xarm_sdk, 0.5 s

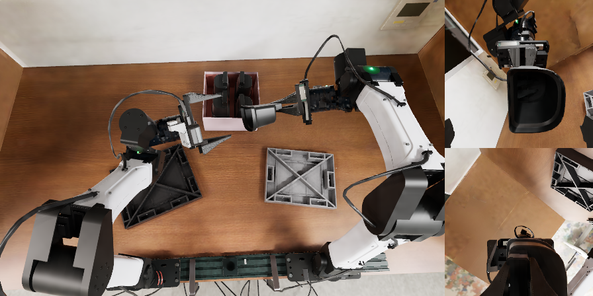R 382 -118 269, 9 94 -34, -79 -14 -60, 12. L 342 16 298, 17 -98 8, -77 -18 -61, 94. Camera 66 22 794, 37 -1 -93, -4 -100 -1
right.set_servo_cartesian([381.5, -117.7, 268.9, -119.7, 46.3, -27.9])
right.set_gripper_position(106)
left.set_servo_cartesian([341.6, 15.6, 297.6, -82.6, -52.4, -176.0])
left.set_gripper_position(842)

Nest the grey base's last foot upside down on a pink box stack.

right.set_servo_cartesian([440.3, -116.0, 310.5, -140.3, -2.4, -22.7])
right.set_gripper_position(0)
left.set_servo_cartesian([389.6, 71.2, 312.8, -84.5, -65.4, -156.7])
left.set_gripper_position(846)
